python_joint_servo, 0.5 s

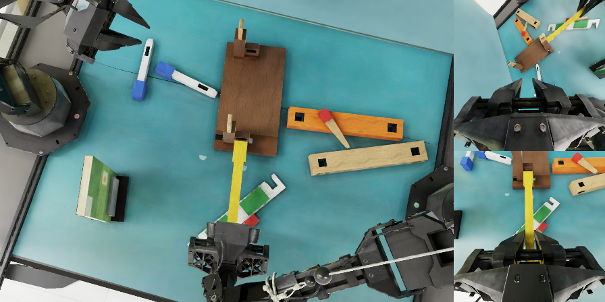R joints 34 42 -16 -37 87 124, -150 -15 58, 67 10 -73, 15 -99 0, 19. L joints 43 -44 41 -27 56 81, 119 222 281, 13 -68 -72, -84 31 -45, 24. Camera -206 -21 979, 23 6 -97, 26 -97 0
right.servo_j([0.596, 0.724, -0.282, -0.651, 1.511, 2.168])
right.gripper.move(0.019)
left.servo_j([0.755, -0.765, 0.718, -0.466, 0.979, 1.406])
left.gripper.move(0.024)

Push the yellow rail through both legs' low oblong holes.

right.servo_j([0.581, 0.716, -0.263, -0.659, 1.496, 2.164])
right.gripper.move(0.000)
left.gripper.move(0.025)
